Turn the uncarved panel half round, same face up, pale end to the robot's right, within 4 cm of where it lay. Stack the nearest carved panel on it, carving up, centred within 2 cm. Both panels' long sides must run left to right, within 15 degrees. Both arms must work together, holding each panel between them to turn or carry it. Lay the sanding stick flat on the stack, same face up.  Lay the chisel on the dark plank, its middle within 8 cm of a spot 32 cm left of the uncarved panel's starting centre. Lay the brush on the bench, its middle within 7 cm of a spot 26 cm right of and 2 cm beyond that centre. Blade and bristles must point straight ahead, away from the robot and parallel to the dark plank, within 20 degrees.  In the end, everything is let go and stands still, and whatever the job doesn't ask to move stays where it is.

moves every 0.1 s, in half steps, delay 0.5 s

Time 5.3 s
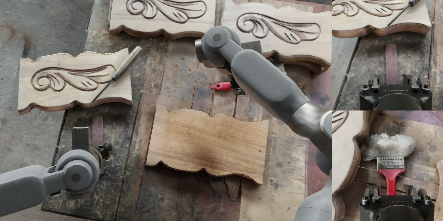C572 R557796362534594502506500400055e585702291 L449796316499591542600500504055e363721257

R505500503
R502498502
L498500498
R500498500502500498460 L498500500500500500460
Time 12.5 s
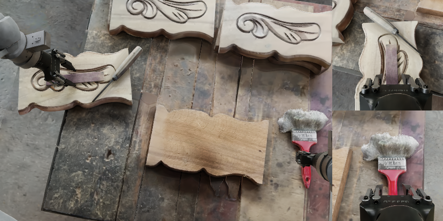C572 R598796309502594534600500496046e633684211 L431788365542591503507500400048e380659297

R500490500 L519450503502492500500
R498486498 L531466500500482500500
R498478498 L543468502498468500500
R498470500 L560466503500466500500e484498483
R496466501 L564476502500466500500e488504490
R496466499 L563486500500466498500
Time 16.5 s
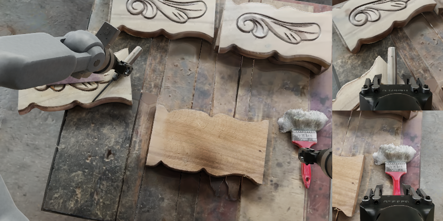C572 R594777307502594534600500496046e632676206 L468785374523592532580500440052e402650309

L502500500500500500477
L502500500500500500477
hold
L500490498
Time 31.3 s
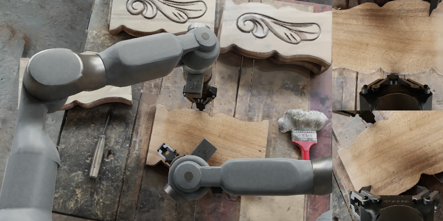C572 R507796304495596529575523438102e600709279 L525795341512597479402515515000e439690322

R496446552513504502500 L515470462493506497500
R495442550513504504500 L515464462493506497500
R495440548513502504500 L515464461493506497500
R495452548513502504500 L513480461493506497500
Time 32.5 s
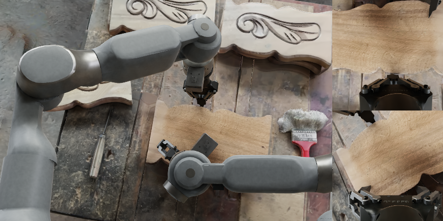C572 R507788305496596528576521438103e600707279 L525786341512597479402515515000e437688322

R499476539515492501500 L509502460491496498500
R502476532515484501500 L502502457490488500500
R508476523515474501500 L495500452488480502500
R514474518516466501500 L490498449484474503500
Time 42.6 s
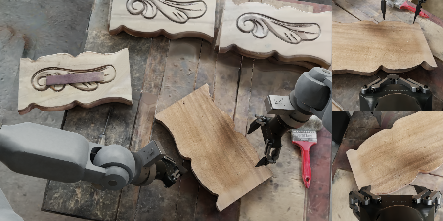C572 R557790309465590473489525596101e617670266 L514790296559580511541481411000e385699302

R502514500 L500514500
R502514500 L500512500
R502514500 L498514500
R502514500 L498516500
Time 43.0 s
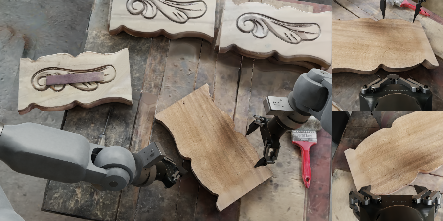C572 R557792309465590473489525596101e616671267 L514793295559580511541481411000e386699303

R500500500 L500500500
R500500500 L500500500
hold
hold
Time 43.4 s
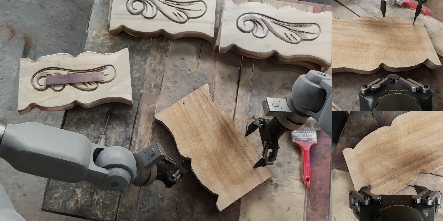C572 R557794309464590473489525596102e616672267 L515794296559580511541481411000e387699304

R495500495498500500500 L505500505
R488498490496498501500 L512498510
R481496483494496503500 L516492517504498497500
R476494480493496505500 L515488526505498495500
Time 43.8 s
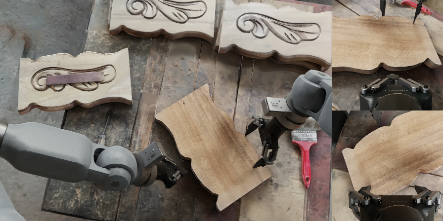C572 R557794310465590473489525596102e616672268 L515795296559580510541481411000e388699304

R471494475493496507500 L517484527507498495500
R461492467490494510500 L521478537509496492500
R461486469494496509500 L523468536509496492500
R462478473498496509500 L525458536508496490500
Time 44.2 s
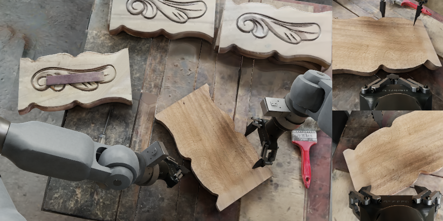C572 R556794309465589472489526596102e616672268 L516795296560580510541481411000e389699305

R462468473498496509500 L525448536508496490500
R464464472496494509500e510498486 L525442534509496492500
R464460472496492509500e508498488 L523440534511496492500
R464460472496492509500 L523440534510496490500
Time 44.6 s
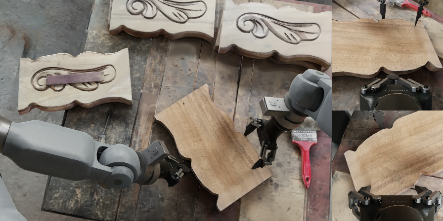C572 R555794308464589471489527596103e616672268 L517795297560579511541481411000e389699305

R464470472494492509500 L522452532508496490500
R464482472494492509500 L523462534509498492500
R464488472494494509500 L523468534509498492500
R464490472494494509500 L523470534509496492500
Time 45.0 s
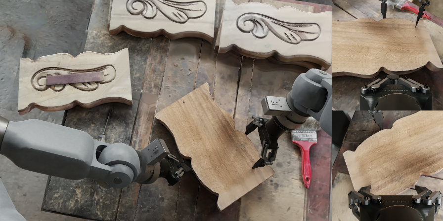C572 R555790309464589473490526596103e617671266 L517791297560579511542481411000e388698305

R466490472494494509500 L523470534509496492500
R466490472494494509500 L523470534509496492500
R466490472494494509500 L523470534508496490500
R464490472494494509500 L523470534508496490500
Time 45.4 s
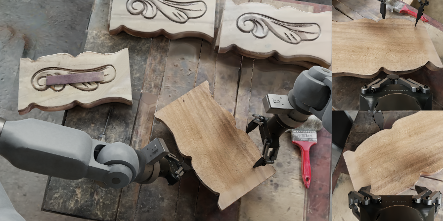C572 R555787309464589473490525596103e618670264 L517788297560579511541481411000e387697305

R467490476495486505500 L526468532505488493500
R468488482496478503500 L532468529502480498500
R468488492496466499500 L539466525498472498500
R469490498497460496500 L546464526497466496500
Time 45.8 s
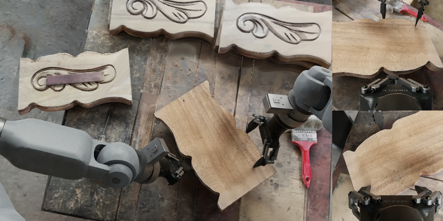C572 R555787309464589473490525596103e618670265 L517788297560579511541482411000e388697305

R467492500499456496500 L548464527497464496500
R467492498498456498500 L548464529495462497500
R465496497498458498500 L549466533495462493500
R465498497498458498500 L548468540497460493500e544544506
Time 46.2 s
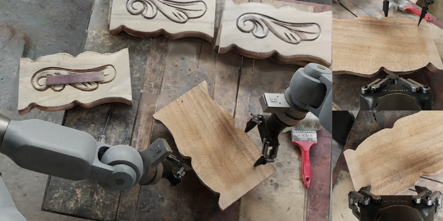C572 R555786310468590471484525595103e616669267 L517788296556582513549480415000e391698306

R465500497496456499500 L546474546498458492500e543548500
R500500500500500500500 L500500500500500500500
R500500500500500500500 L500500500500500500500
R503502481498492498500 L468510512499486506500
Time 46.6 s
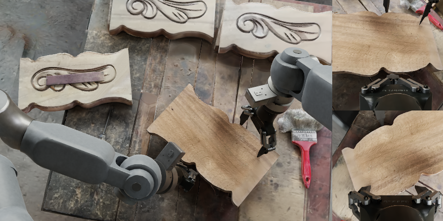C572 R555786315483593468462524589103e608667276 L522787293548586517568476430000e400704310

R495500495500492498500 L497498496498494500500
R503500495 L494500501e499486504
R504500497 Le505488507
hold
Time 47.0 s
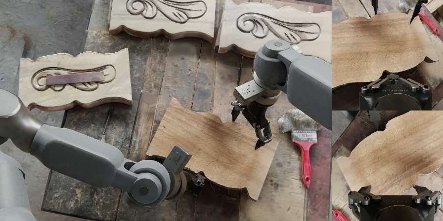C572 R553786317490594467450524583103e602666282 L524787291548586517572473436000e404710310

hold
hold
hold
hold
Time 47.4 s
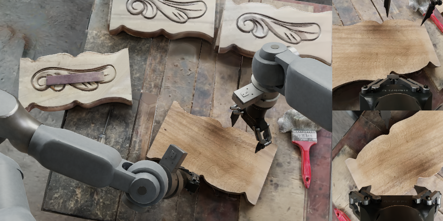C572 R552786316491594466447525581101e602666282 L522787291545587519575474440000e403709310

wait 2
R489508514498490498500 L498506488498492498500
R477516529495482495500 L494510477496484499500
R478524525497488494500 L494520479498490500500
R488528510 L500526492
R498528498e486500511 L501528504
R497524494e485496509 L502524508
R496514491 L505514513
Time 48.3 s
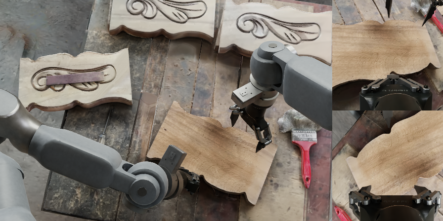C572 R552787317494593464444527578101e600666283 L521788291545587520578473443000e404709310

R491508485 L505508517
R488504480496500503500 L506500523504498499500e495508495
R488502478494498503500 L507492527506496497500e495510493
R488502478493498503500e489494506 L506492529506496497500
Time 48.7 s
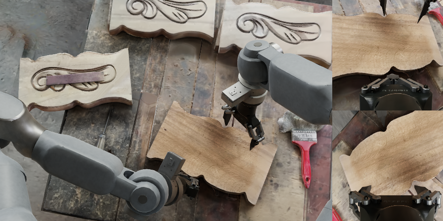C572 R550792318497593463442528576101e594669288 L521792289545587521579473445000e405713309

R485500476493498503500e487492507 L504490532507496497500
R483500487494492503500 L504492534506490499500
R481502496496484503500 L504494534504484499500
R478502504496478501500 L507496535502478498500
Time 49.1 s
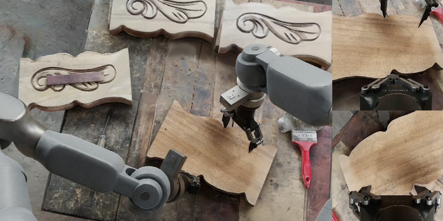C572 R549793317497593463442528576102e593668289 L523793291545587521579472445000e405714309

R473504509496476501500 L509496537502474498500
R470504514498474502500 L509496539502472498500
R470504514498474502500 L512496541502472498500
R472504513498476500500 L510496543503472495500
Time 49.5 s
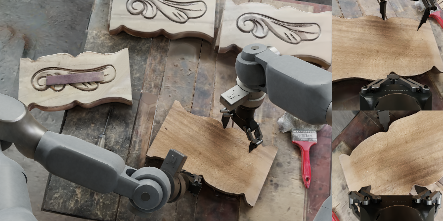C572 R549793317497593462440529575102e591667290 L524793291546586522580472447000e405715308

R474504511498476500500 L510496543503472495500
R480504500498484500500 L505498536504482499500
R486504490496494501500 L502498530504492499500
R492504491498498502500 L497502519502496500500
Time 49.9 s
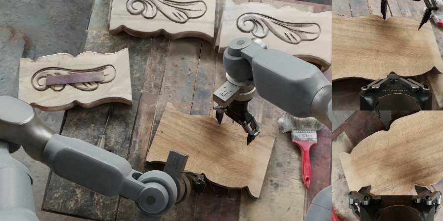C572 R547793322504593463429529564102e585668293 L525793293543586527586470460000e409719308

R493502497 L494504513500498502500e502488508
R494502499500500502500 L493506507e504484509
R496502499 L494506509
R494500503 L494506503500498502500
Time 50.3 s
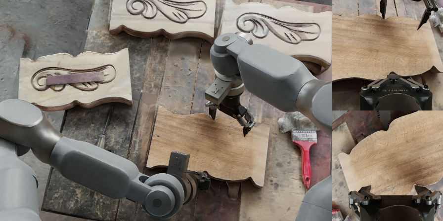C572 R544793326510593465422529556102e580669296 L527793294541586530590468470000e412722308

R497500507 L494504499
R498500511 L495504495
R496498513502502500500 L494504491498500502500e506488509
R496498513 L496502489e506484511
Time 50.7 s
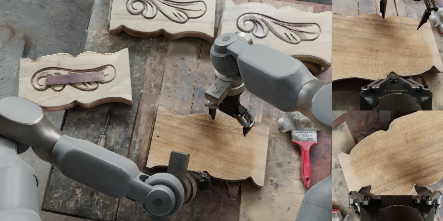C572 R544793326509593466422528555102e580669296 L527793294541586530590468471000e413720309

R496498509 L499498496
R495500505 L501500496
R494500501
R494500501
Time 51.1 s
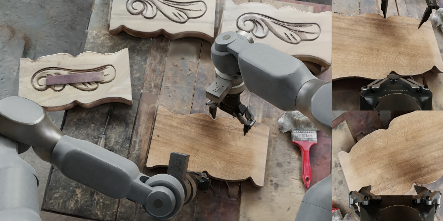C572 R544793327509593465422528555101e579669296 L526794294540587530591469472000e413720309

R494500501
R494500501
hold
hold
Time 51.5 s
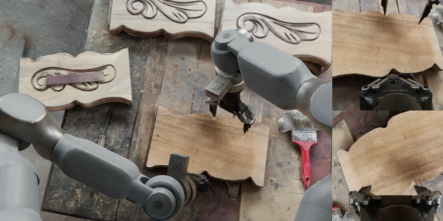C572 R545793328509594466422528556101e579669296 L526794293539587530591469471000e414719310

hold
hold
R495480505500502502500 L491464498500500500514
R490460510501504504500 L483430497500500500507
R481456518503510506489 L473422509500500498517
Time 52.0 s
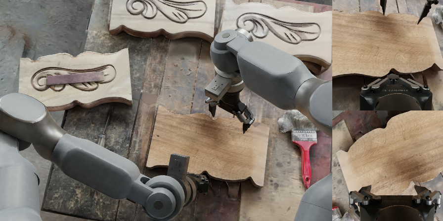C572 R544793328509594466422528556101e579669296 L526794293539587530591469471000e414718310

R475466519503514507489 L460438516500502498511
R473470517504514509491 L451446522502500498509
R486480513503510506500 L474464511e466456502
R484486511503510506491 L468478514502502498520e456456494
R476488513502512508491 L448484524500502500520
R472484515502514510493 L433482531500500502514
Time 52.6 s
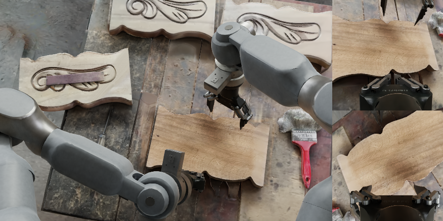C572 R540787330504594466424525560096e580666296 L521783293539588529591469472012e410713311

R484490513503510506500 L461486520
R484494511503510506491 L461490520502500500514
R476492511503512507491 L448492524502500500514
R472490513504514509494 L433492531502500500510
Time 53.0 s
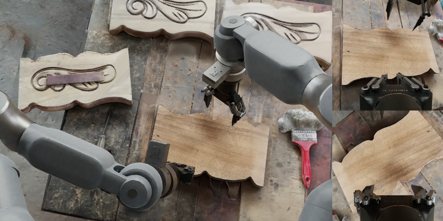C572 R535783333497595468428520566086e581665295 L513777297540587529590468471028e399705309

R483492507503510506500 L458494516
R483494507503510506491 L457496520500500500510
R475494509503512507491 L446496525502502500510
R472492512504514509493 L431498534502500502507e432482419
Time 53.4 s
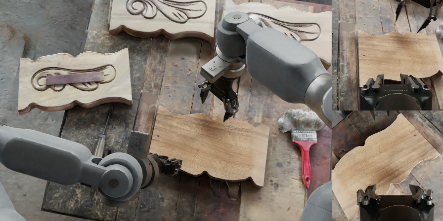C572 R531781336489595470433515573078e582665294 L503775302539587530591469471044e386699302

R483496505501510506500 L457498518e459494447
R484498503501510506491 L457496520502500500508
R477498506503512507491 L444498527504500499508
R471496510505514507493e521518492 L431500536504500501506
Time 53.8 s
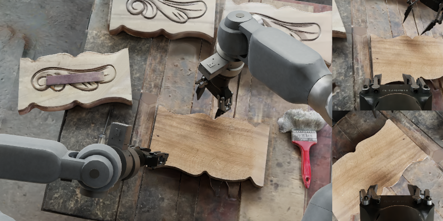C572 R526780338482595474439510578070e584665294 L492774306540587530590469470055e373694292

R480496504503508504500e517518495 L457500522
R478498504501508506491 L454500523502498502507
R477498508503512507492 L444498527502500500507
R473498509506516509494 L427500534502500502505
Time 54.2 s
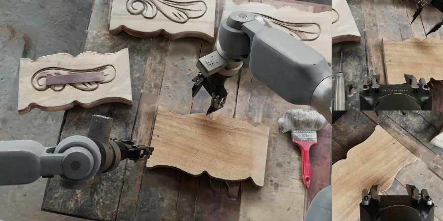C572 R521779340475594478445505584061e585666293 L482773311540587531590470469063e363690279

R482498503503510506500 L454500525
R482498501503508504491 L454500525502500502506
R475498509503512506491 L444498529504502499506
R469498508503514507493e515520493 L426500539504498501505
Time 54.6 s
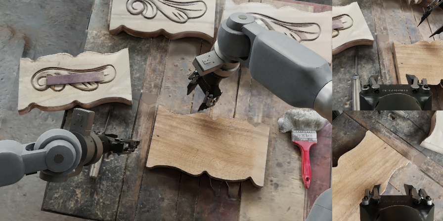C572 R516778342470594483452501588053e588668292 L471773315540586532590470468070e357686268

R482500503503510506500e515518493 L452500525
R480500504503508506491 L452500525502500502505
R475500509505512505492 L442500527504502499505
R469500510505514507494 L426502539
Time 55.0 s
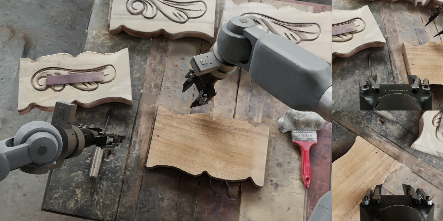C572 R512778345465593489460496592045e590669291 L461774320540586532590471466076e353682257

R480500502503508506500 L452502524
R480500504503510504491 L452500525502500502505e499480486
R473500509505514505491 L442500529504502501505e499476482
R467500508505514507493e509526496 L421504535
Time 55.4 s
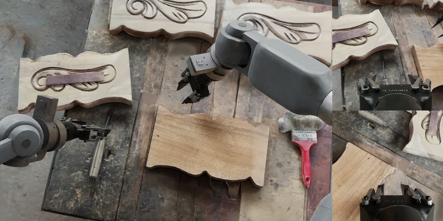C572 R507777347460592495468492594037e591672290 L451774325540585533589472465081e351679249

R480502502503508504500e509522496 L449504522
R479502506503508504491 L450502524502498502506
R472502513505512505492 L442504525504502501505
R465504511505514507494 L423506533
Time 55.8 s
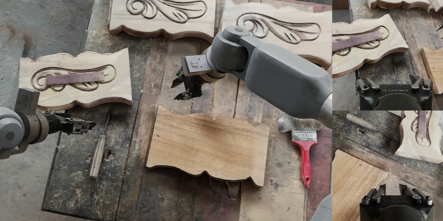C572 R502777349457590502477487597029e592673290 L440774330541585535589472464086e351677244

R476504503503508506500 L449506520e502482500
R474506505505508503492 L449506522500498502505e503480504
R466506515507512505492 L442504527502500502505
R455508511505514505494 L424506537
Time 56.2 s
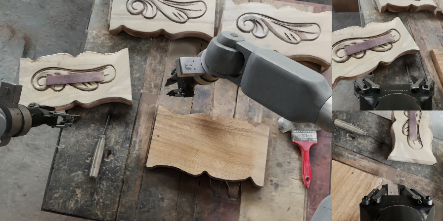C572 R497777352454589509486483598021e593677290 L430774335540584536589473463091e350674241

R472506503503508504500 L448504524502500502500
R471510506503506504500 L450508526502500502505
R465514519505510503500 L445512531
R459518518505512503500 L434516537502498502500
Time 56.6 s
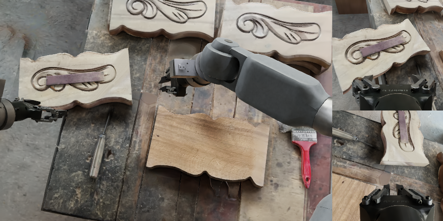C572 R492778355452586517495479598013e593680290 L419775339540584536589474462095e351672240

R472512512503508504500 L450510526e503494516
R480512510500504502490 L469520518e502496520
R485514515502504502490e478496512 L481526516
R482514514502502502495e478494512 L484530513
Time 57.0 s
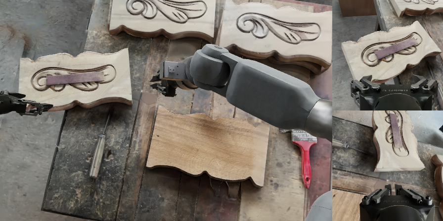C572 R485780358452584523503476597010e590685291 L409777344540584537589475461099e351672241

R492514510 L486522513
R492508510500502500500 L489520508
R493508505 L489516506
R493508503 L491514504
